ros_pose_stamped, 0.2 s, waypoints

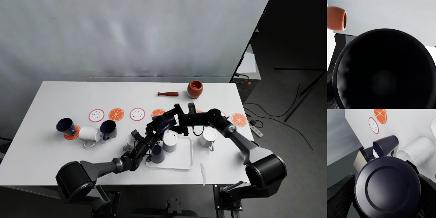R 306 -16 237, 27 83 -50, -54 -30 -79, 72. L 296 20 229, 83 -54 11, 1 21 98, 83. Camera -94 26 952, 55 -2 -84, -4 -100 0
right_pose: {position: {x: 0.3064, y: -0.0160, z: 0.2371}, orientation: {x: -0.806, y: 0.315, z: 0.031, w: 0.500}}
right_gripper: {position: 0.0720}
left_pose: {position: {x: 0.2959, y: 0.0205, z: 0.2290}, orientation: {x: 0.555, y: 0.372, z: 0.291, w: 0.685}}
left_gripper: {position: 0.0833}

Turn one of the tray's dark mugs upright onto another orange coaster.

right_pose: {position: {x: 0.3063, y: -0.0161, z: 0.2360}, orientation: {x: -0.807, y: 0.315, z: 0.031, w: 0.499}}
right_gripper: {position: 0.0995}
left_pose: {position: {x: 0.2960, y: 0.0206, z: 0.2297}, orientation: {x: 0.554, y: 0.371, z: 0.292, w: 0.686}}
left_gripper: {position: 0.0420}
